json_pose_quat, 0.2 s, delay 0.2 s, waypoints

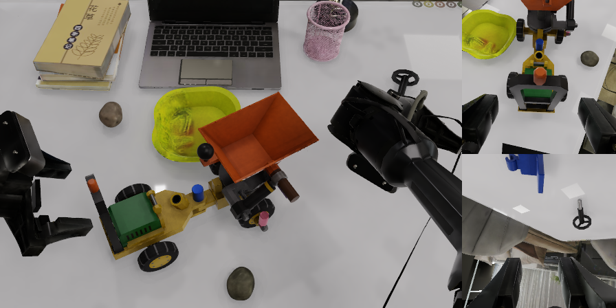R 434 -320 183, 48 -61 -63, 70 70 -15, 33. L 303 168 193, 30 -64 -71, -90 -43 1, 75. Camera 6 -37 726, 56 -1 -83, -1 -100 0
{"right": {"position": [0.434, -0.320, 0.183], "rotation": [0.367, 0.317, 0.845, -0.226], "gripper": 0.033}, "left": {"position": [0.303, 0.168, 0.193], "rotation": [0.205, 0.783, -0.491, 0.322], "gripper": 0.075}}

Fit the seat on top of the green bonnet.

{"right": {"position": [0.436, -0.336, 0.119], "rotation": [0.364, 0.309, 0.843, -0.248]}, "left": {"position": [0.302, 0.168, 0.193], "rotation": [0.201, 0.784, -0.493, 0.320]}}
